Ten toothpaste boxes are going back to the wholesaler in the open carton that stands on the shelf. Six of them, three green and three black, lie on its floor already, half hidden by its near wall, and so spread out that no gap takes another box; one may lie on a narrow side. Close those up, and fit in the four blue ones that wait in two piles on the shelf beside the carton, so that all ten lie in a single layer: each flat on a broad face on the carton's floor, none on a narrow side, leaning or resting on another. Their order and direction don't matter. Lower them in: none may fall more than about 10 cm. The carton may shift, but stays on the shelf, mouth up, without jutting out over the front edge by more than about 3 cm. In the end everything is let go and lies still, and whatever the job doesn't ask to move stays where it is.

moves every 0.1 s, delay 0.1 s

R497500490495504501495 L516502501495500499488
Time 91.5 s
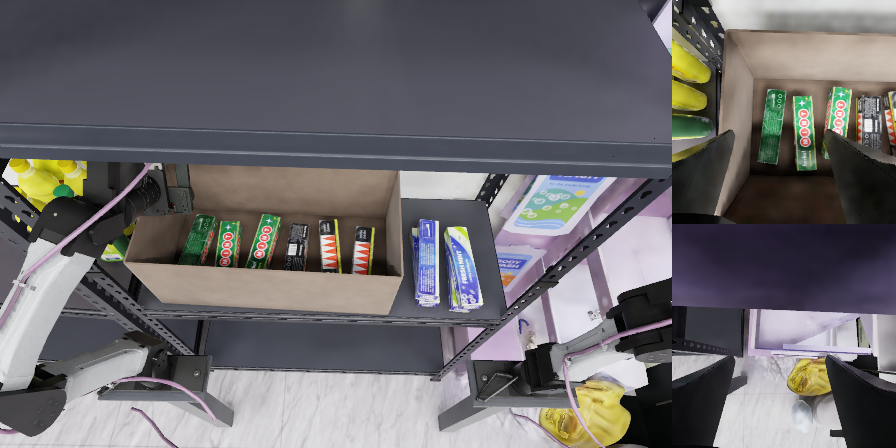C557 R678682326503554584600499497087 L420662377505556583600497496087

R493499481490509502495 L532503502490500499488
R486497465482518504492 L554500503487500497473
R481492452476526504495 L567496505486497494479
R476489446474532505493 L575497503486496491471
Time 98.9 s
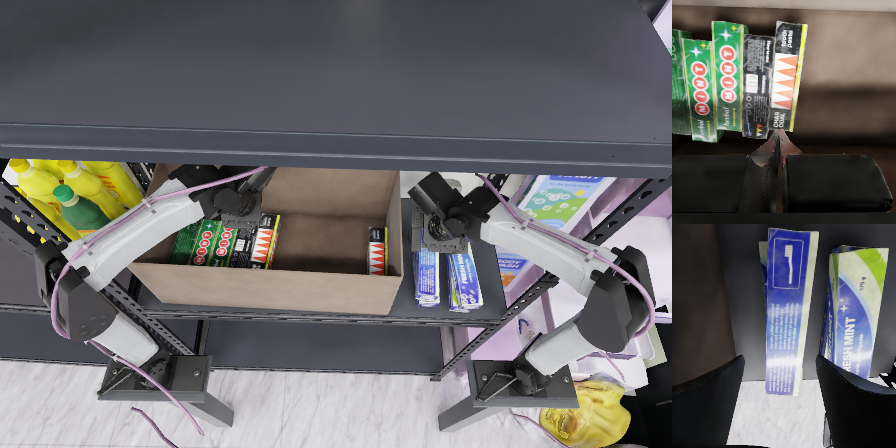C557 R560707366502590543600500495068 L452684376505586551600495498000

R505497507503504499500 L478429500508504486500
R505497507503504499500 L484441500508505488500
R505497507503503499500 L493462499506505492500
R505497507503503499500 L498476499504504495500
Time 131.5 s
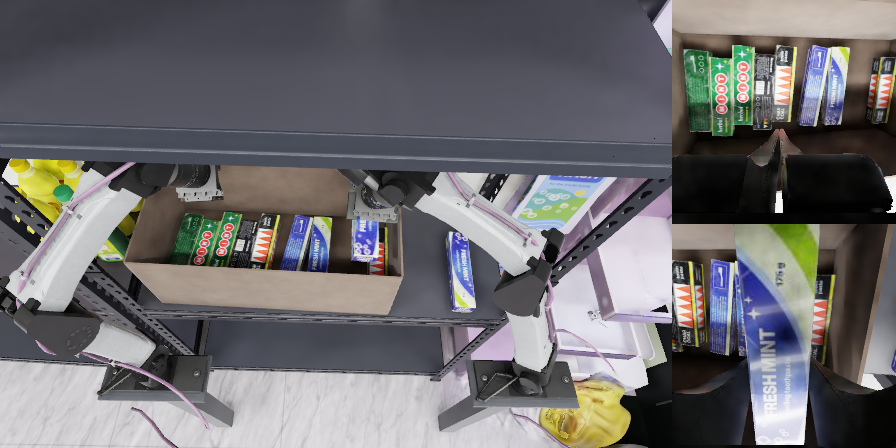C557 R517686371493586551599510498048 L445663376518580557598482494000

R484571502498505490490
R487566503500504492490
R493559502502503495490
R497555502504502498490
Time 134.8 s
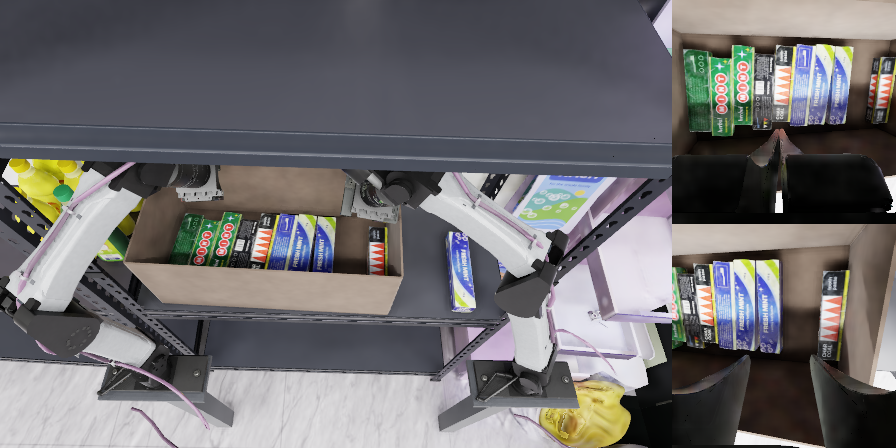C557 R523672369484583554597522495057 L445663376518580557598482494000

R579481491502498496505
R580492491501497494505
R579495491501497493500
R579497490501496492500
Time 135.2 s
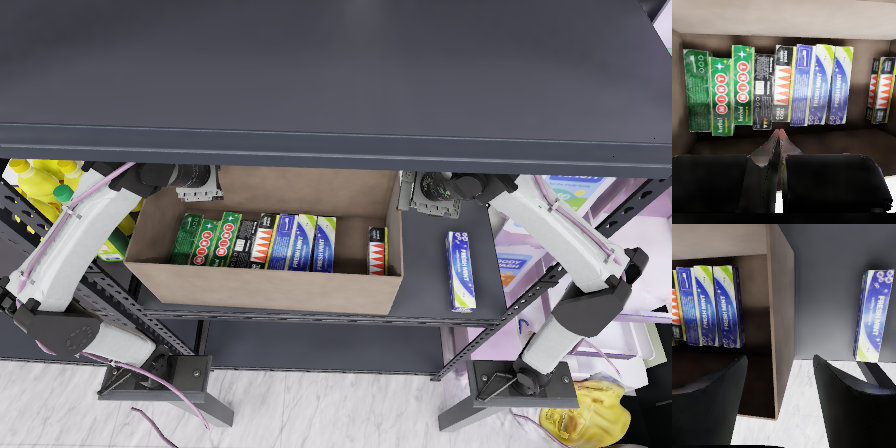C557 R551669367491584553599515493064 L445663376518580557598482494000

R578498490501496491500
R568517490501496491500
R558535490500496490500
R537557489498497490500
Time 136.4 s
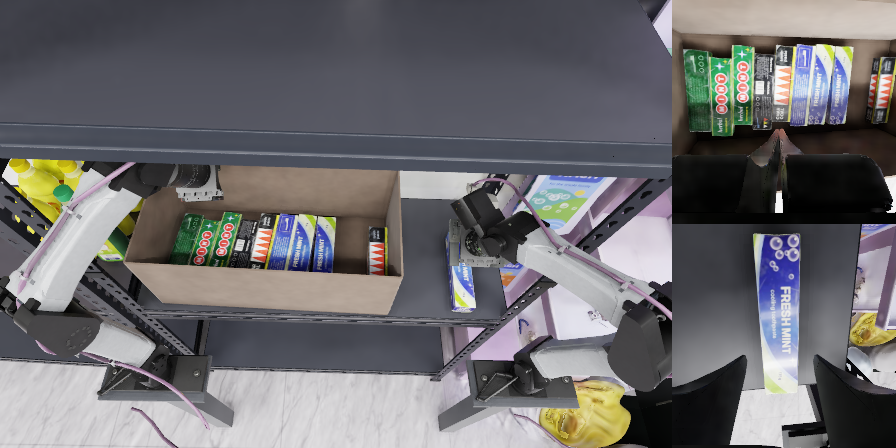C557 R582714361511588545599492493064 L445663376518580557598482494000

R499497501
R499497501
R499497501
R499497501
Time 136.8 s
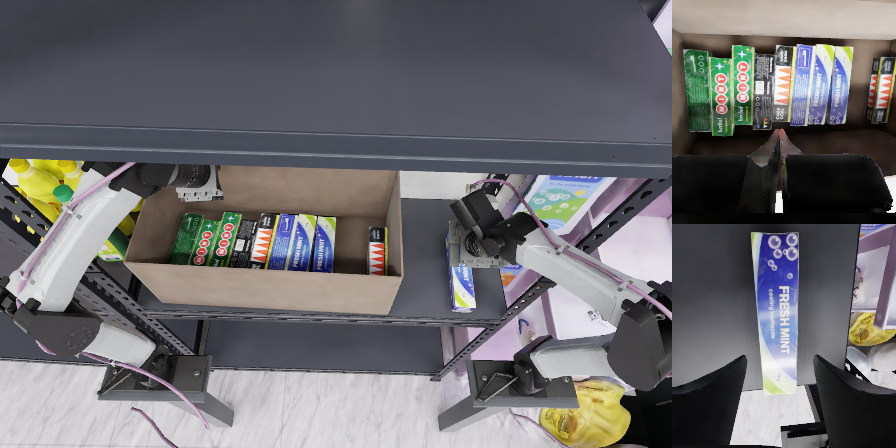C557 R582714362511588546599491493064 L445663376518580557598482494000

R499498501
R499498501
R499498501
R499498500
R499498500
R499498500
R498510499501499500500
R497522498500497500500
R499534496498498500500
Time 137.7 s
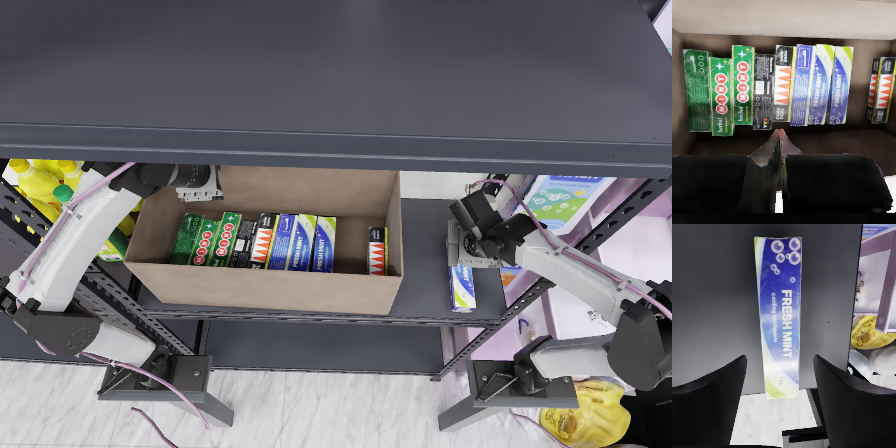C557 R582717362510587548599492493064 L445663376518580557598482494000

R501540496496498499500
R502536495496498499500
R503528495496498499500
R502520497
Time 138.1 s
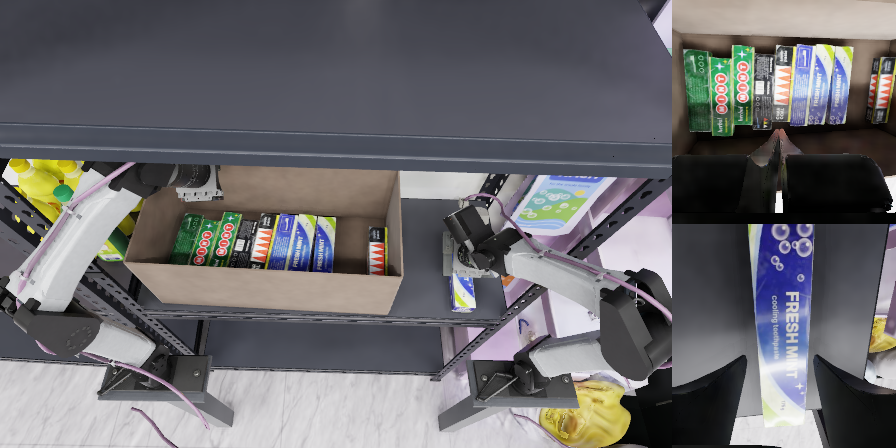C557 R582728362511588547599491494064 L445663376518580557598482494000

R501518498
R502513498
R502507497
R501503498498499500460
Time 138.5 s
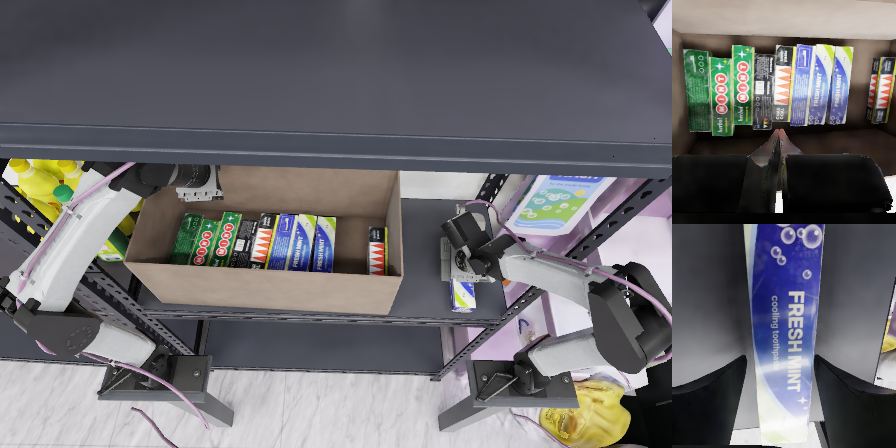C557 R582732361510588546599491495064 L445663376518580557598482494000

R501503499499500501460
R501503498499500501473
R501503498499500500476
R502503498498500500476
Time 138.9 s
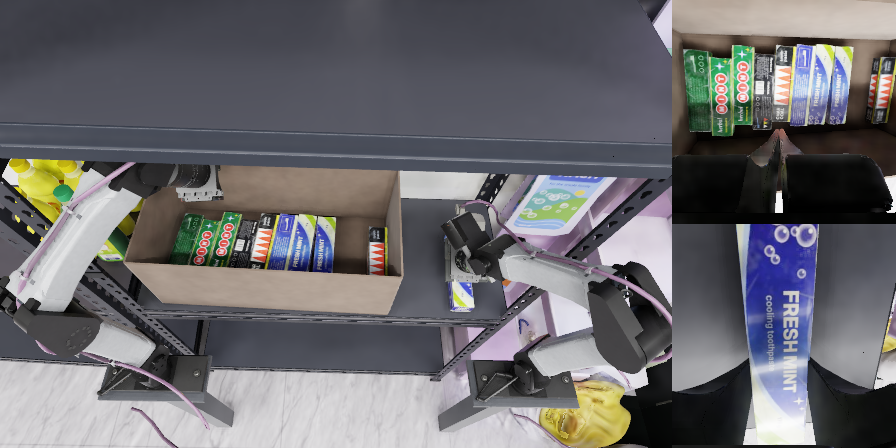C557 R582732362510588546599491495045 L445663376518580557598482494000

R502503498498500500476
R496477503502500502490
R491451507506500505490
R489429510508500505490
R484415518512501507490
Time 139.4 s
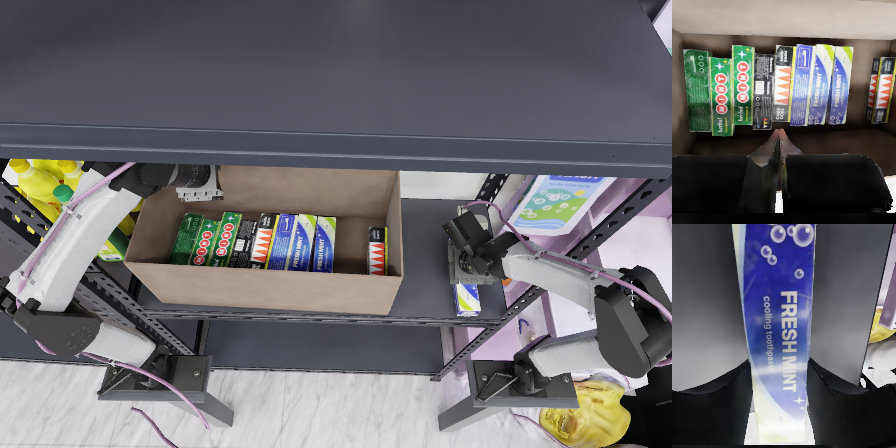C557 R584725358512590542599489495044 L445663376518580557598482494000

R477417518510501507490
R474425515506501505490
R467423517507501506490
R462421519508501507490
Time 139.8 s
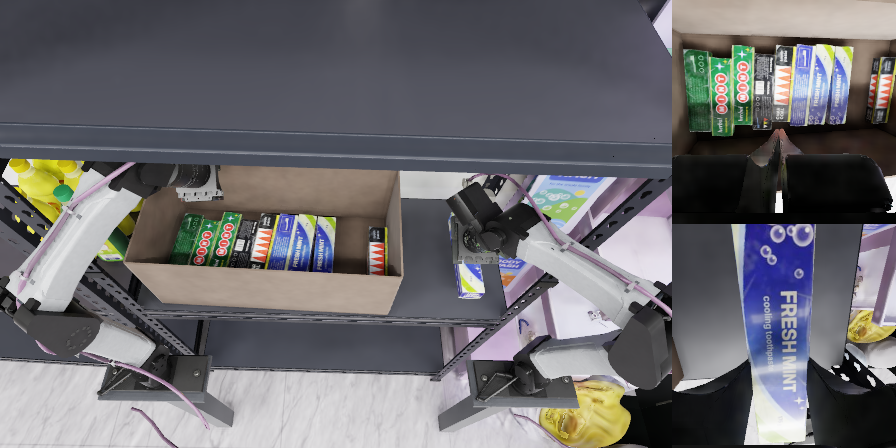C557 R577702361509589544600492497044 L445663376518580557598482494000

R458418519509501509490
R457418519510501509490
R450427517510502508490
R443437514510502506490
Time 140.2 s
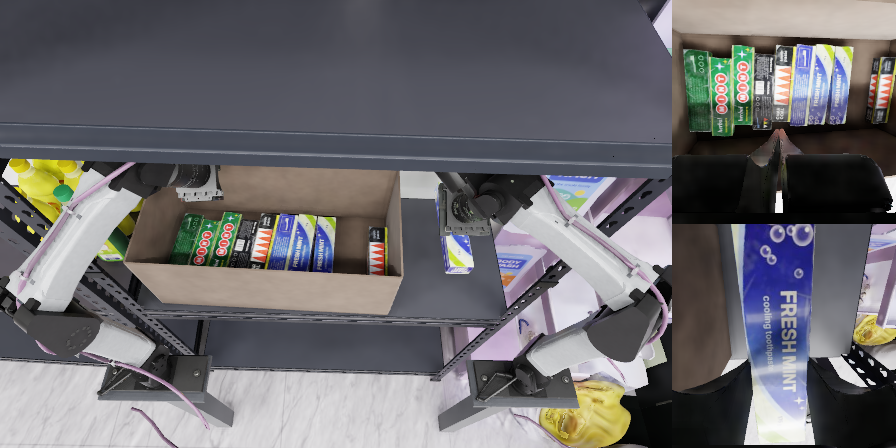C557 R563678365503587548600497499044 L445663376518580557598482494000

R447456511509503505490
R455469510508504504490
R476479507507505503490
R489483507507505503490
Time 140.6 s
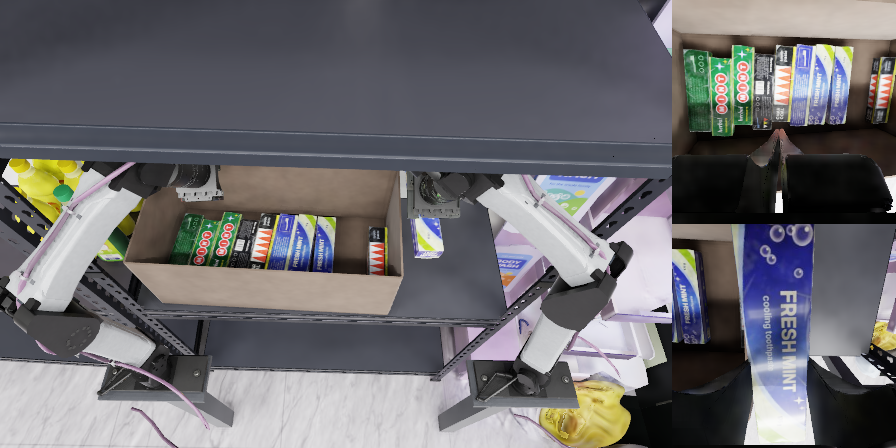C557 R546670367502586551600498500044 L445663376518580557598482494000

R499485505506504503490
R501485505505503503490
R501487504505502502490
R500487503504502502490
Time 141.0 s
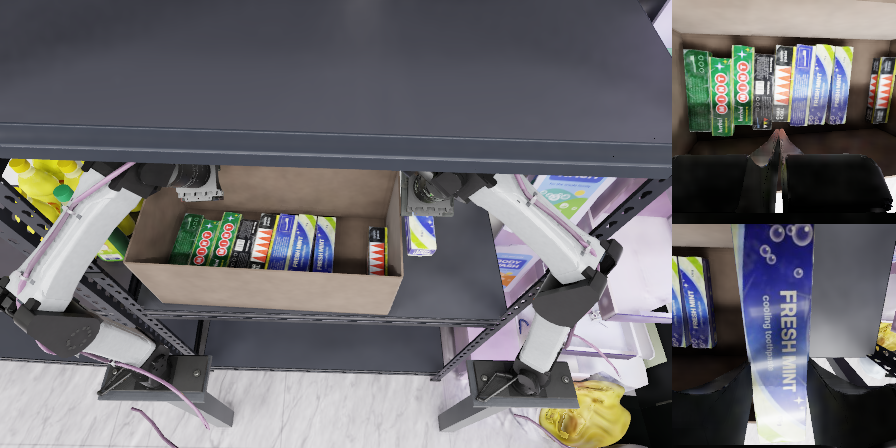C557 R546670367502585552600498498044 L445663376518580557598482494000

R501488503504502502490
R500488504504501502490
R500488504504501502490
R500488504504501502490
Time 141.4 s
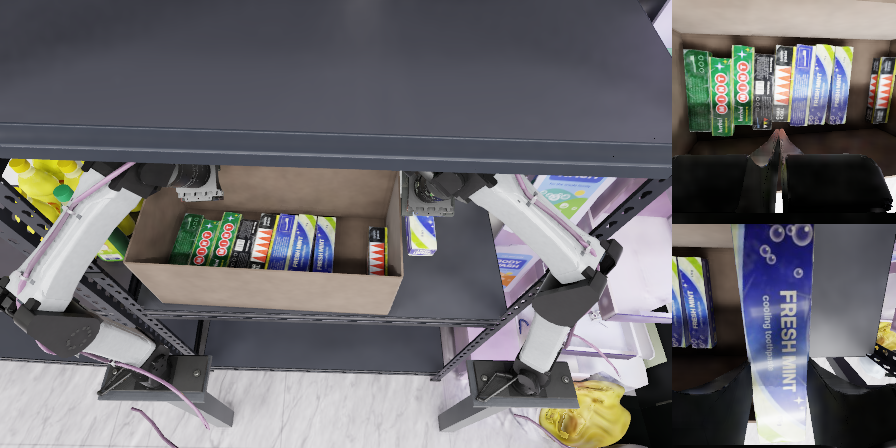C557 R546670367503585552600498497044 L445663376518580557598482494000

R500488504504501502490
R500488504504501502490
R500488504504501502490
R500491503504501502490
R501495502
R501497500
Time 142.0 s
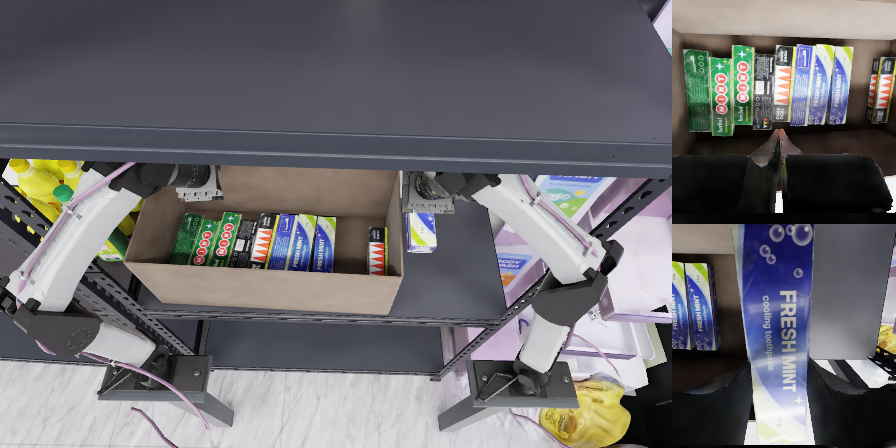C557 R546668368502584554600500497044 L445663376518580557598482494000

R500497500
R500497500
R500497500
R500497500
R500497500
R500497500
R501498499
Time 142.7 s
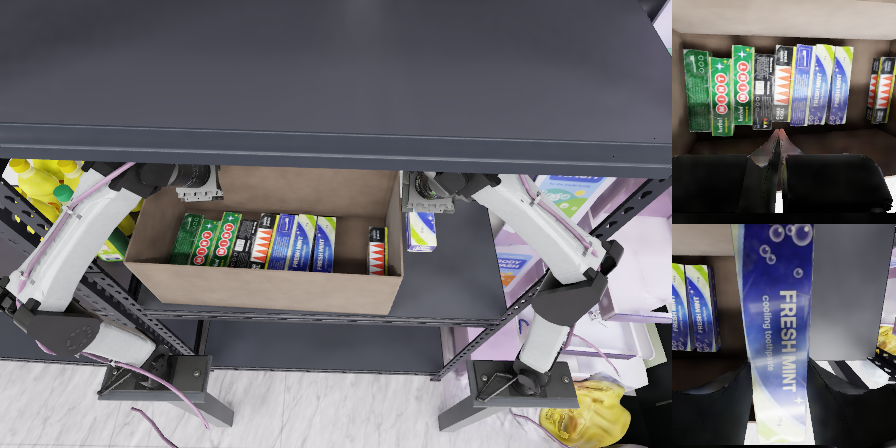C557 R546667368502584555600500497044 L445663376518580557598482494000

R501498499
R501498498
R501498498
R501498498
R483500499499499505490
R465501499498499510490
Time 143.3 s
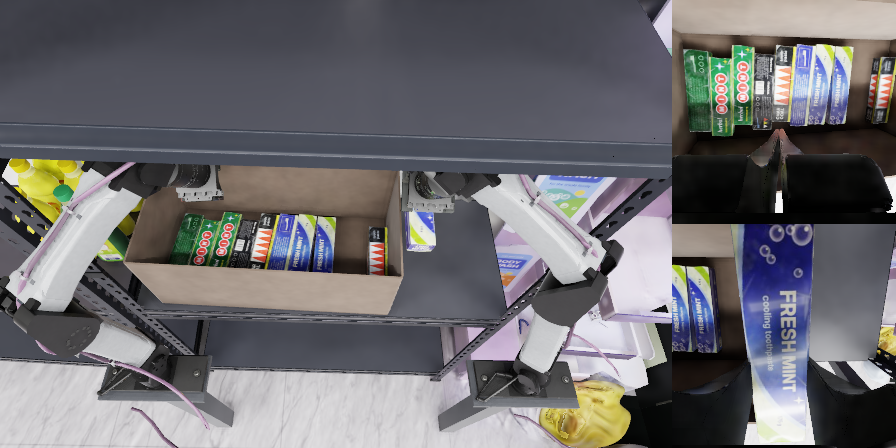C557 R546667368502583555600501496044 L445663376518580557598482494000

R440511500497499514490
R424523500494498515490
R435553498490500505490
R452576497489502497490
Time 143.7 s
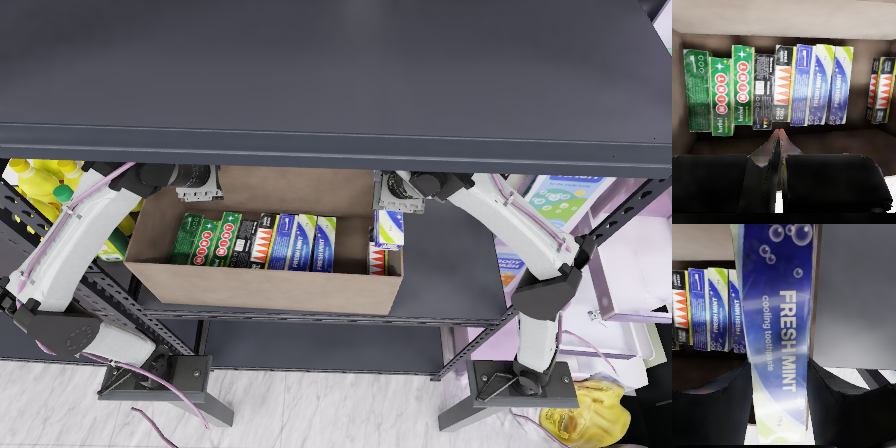C557 R525673370490583555599513498043 L445663376518580557598482494000

R472587496489503490490
R483593495489503486490
R491590495491502487490
R495585496493502489490
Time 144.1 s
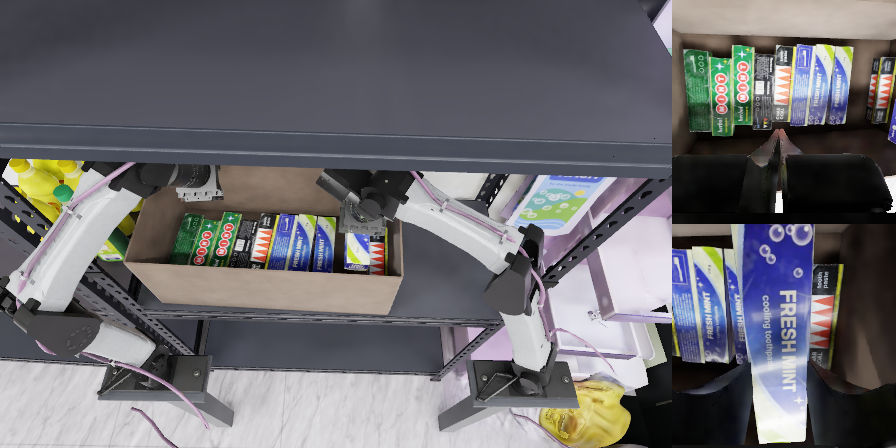C557 R515699370499588548600504495043 L445663376518580557598482494000

R502576496495502491490
R506570496496501493490
R509557495497500494490
R510546494497500495490
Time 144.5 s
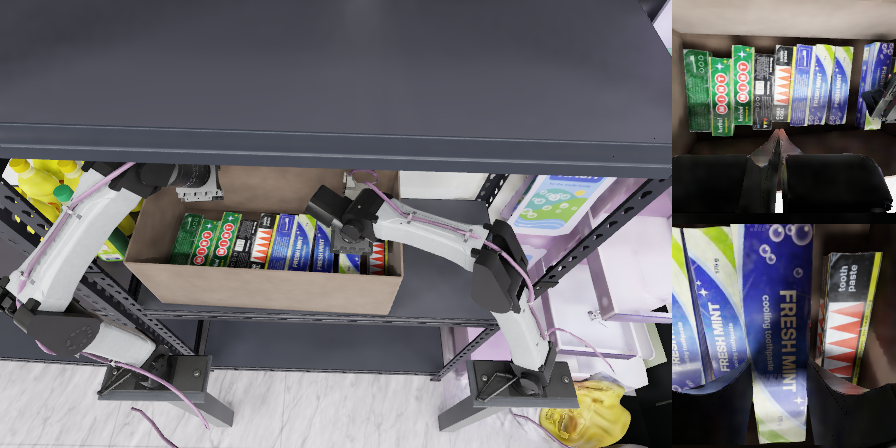C557 R514720371503589546600500494043 L445663376518580557598482494000

R509536495497500495490
R509533495497500495490
R509534495497500495490
R510535495497500495490
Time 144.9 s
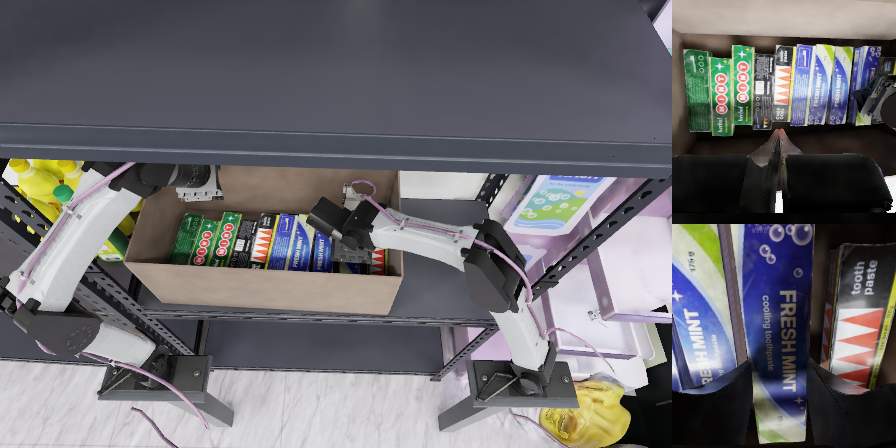C557 R514727371503589546600500494043 L445663376518580557598482494000

R510528495497500495490
R510521495497500495490
R505513497498500497515
R501509499498500498515
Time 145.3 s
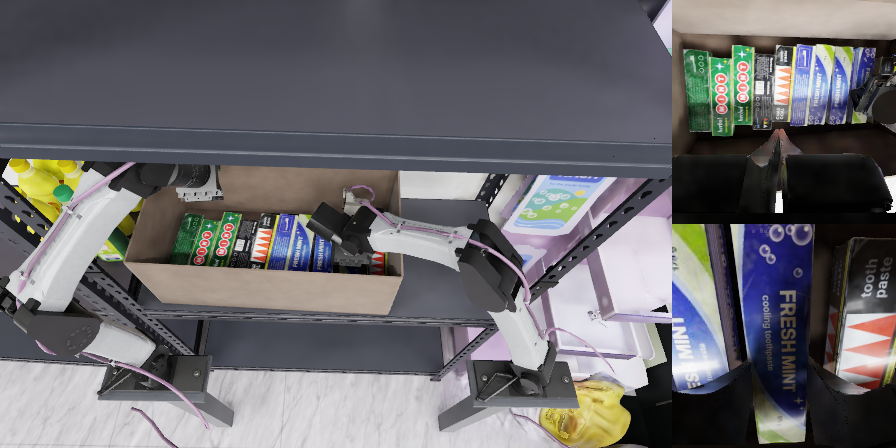C557 R514730371503589546600500493045 L445663376518580557598482494000

R501509499498500498513
R502509498498500498500
R503486497499500499500
R503463497500500501500
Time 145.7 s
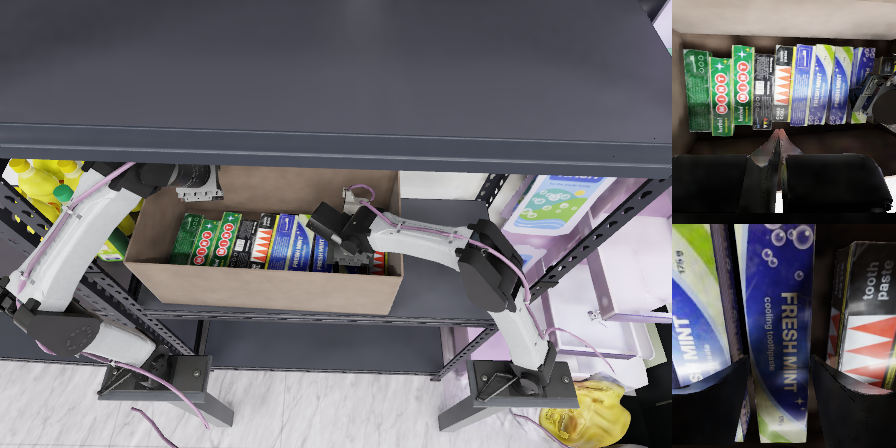C557 R515729371504589546600499493058 L445663376518580557598482494000

R501444498501500503500 L500500500500500500515
R498430498502499505500 L500499500500500500515
R499420499503498507500 L500500500500500500526
R502419498504496508500 L500499500500500500516
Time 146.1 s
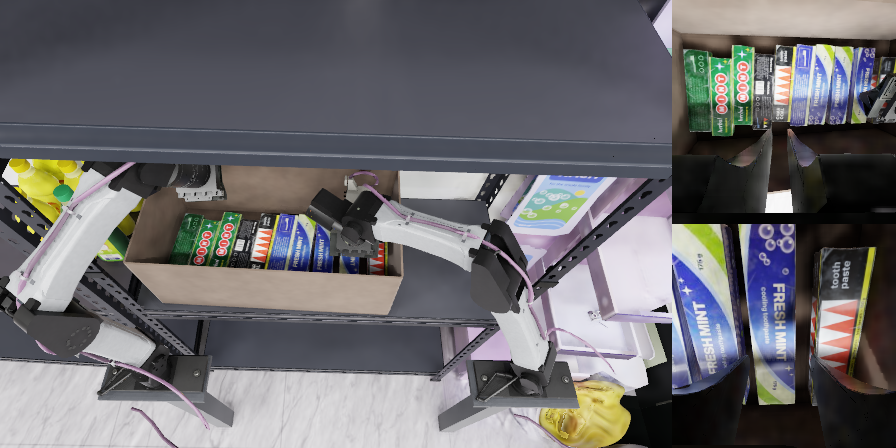C557 R516711370504589546600499493058 L445663376518580557598482494021

R506420497504496509500 L501499500500500500524
R510421497504496510500 L500499500500500500516
R513423496504496511500 L500499500500500500523
R516424495505496512500 L500500500500500500515
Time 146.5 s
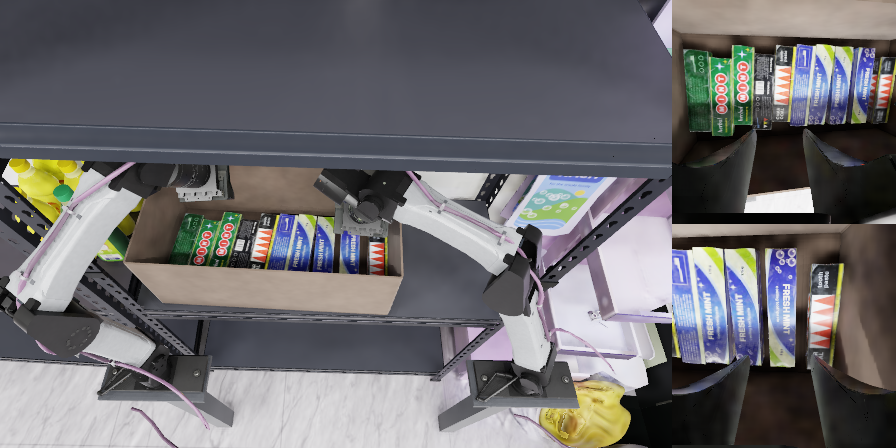C557 R517686370495586552600509496058 L445663376518580557598482494051

R514442496503497509500 L500499500500500500508
R511458498501498507500 L500499500
R506481498499498503500
R503497499497497501500
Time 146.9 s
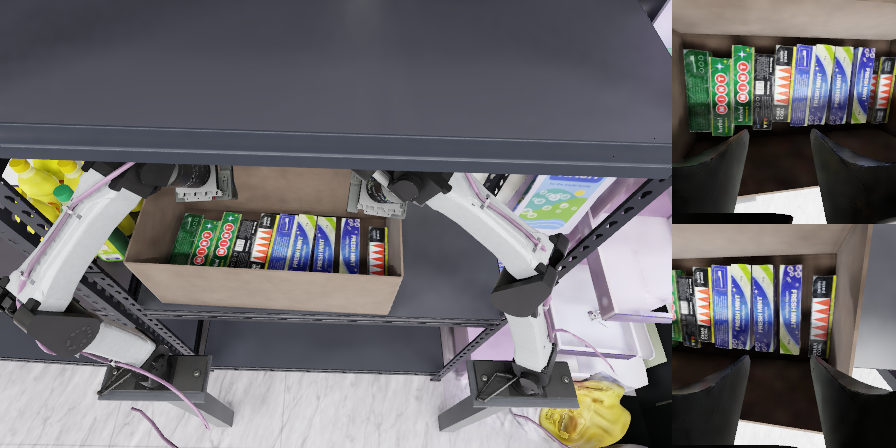C557 R521668369485581557598520497058 L445663376518580557598482494059

R502508499496497498500
R502509499496497498500
R502509499496498498500
R502509498496498498500
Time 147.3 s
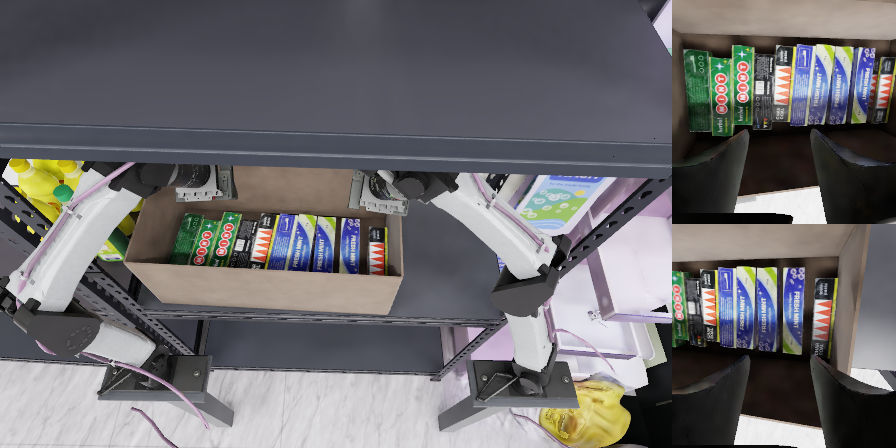C557 R520667369485581557598520497058 L445663376518580557598482494059

R502509498496498498500
R502509498496498498500
R502509498496498498500
R502509499496498498500
R503508499496498498500
R502506499497499498500
R501506499497499498500
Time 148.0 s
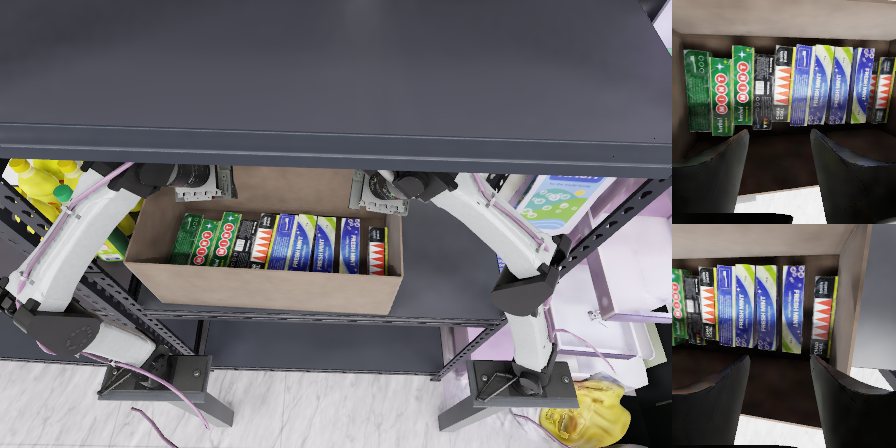C557 R521668369485582556598520498058 L445663376518580558598482494059

R501505499
R499504500
R499504501
R498504501
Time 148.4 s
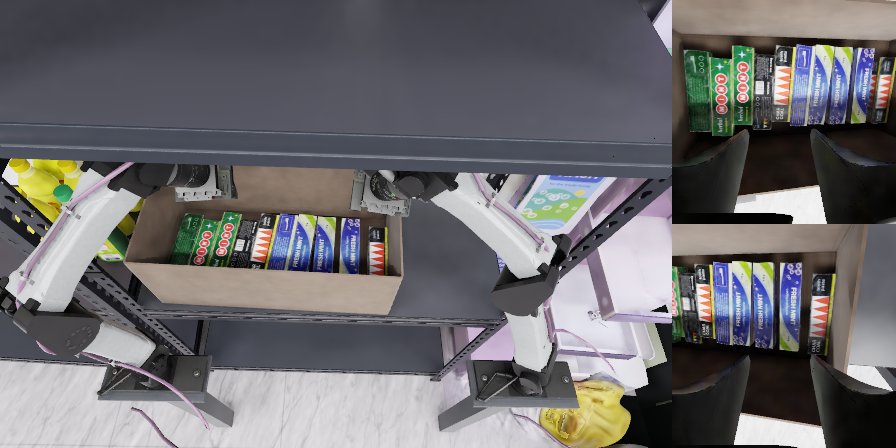C557 R521668369486582555598519498058 L445663376518580558598482494059

R499504501
R499504501
R498504501
R498504501
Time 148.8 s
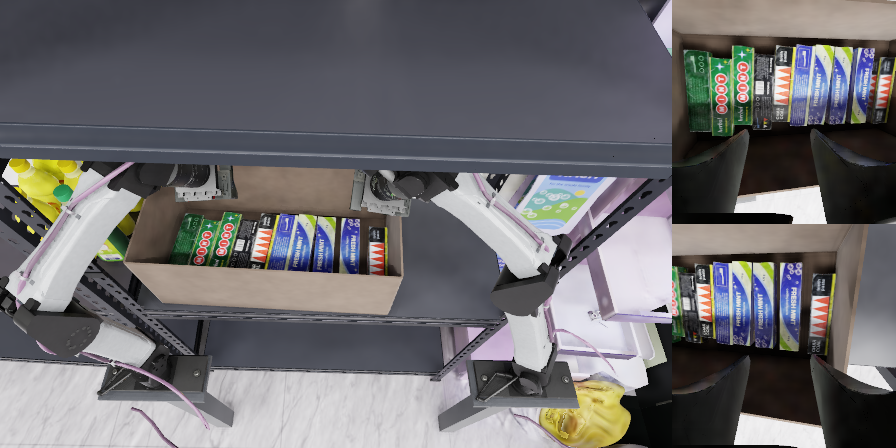C557 R521668369486582555598519498058 L445663376518580557598482494059

R498504501
R498504501
R499504501
R499504501
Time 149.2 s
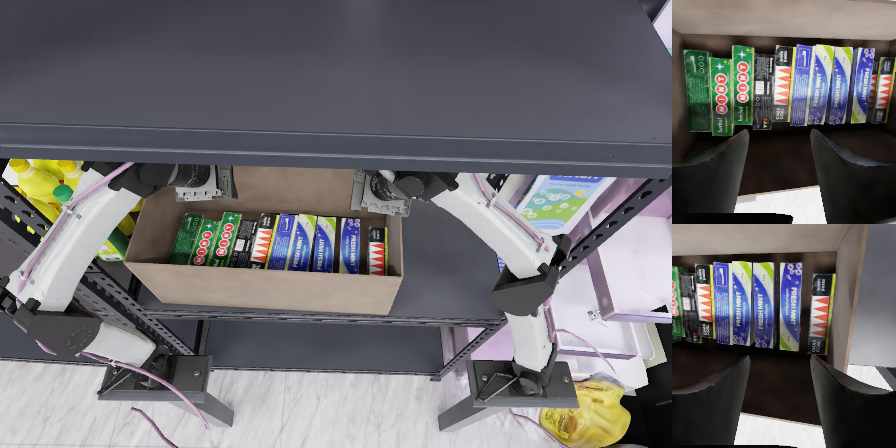C557 R521668369485582555598519498058 L445663376518580557598482494059

R499504501
R499504501
R499504501
R498504501
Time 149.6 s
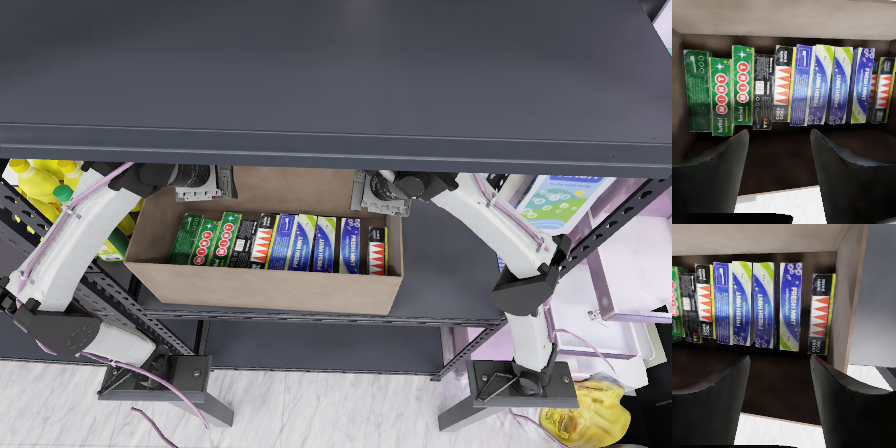C557 R521668369485582555598519498058 L445663376518580557598482494059

R499504501
R498504501
R498504501
R498504501
done
